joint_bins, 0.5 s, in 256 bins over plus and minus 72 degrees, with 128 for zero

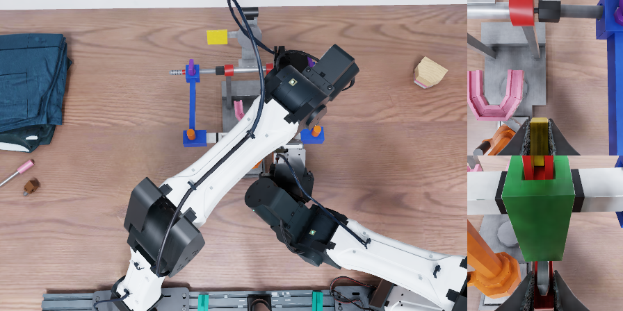R joints 57 81 37 -2 45 37, 282 -41 128, 86 2 -51, 1 -100 0, 12. L joints -47 117 117 -69 -22 -42, 369 -41 206, 49 4 -87, 2 -100 -3, 11. Camera 22 55 891, 33 0 -94, -1 -100 0

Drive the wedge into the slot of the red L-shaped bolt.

128 128 128 128 128 128 0 129 128 132 128 129 129 0
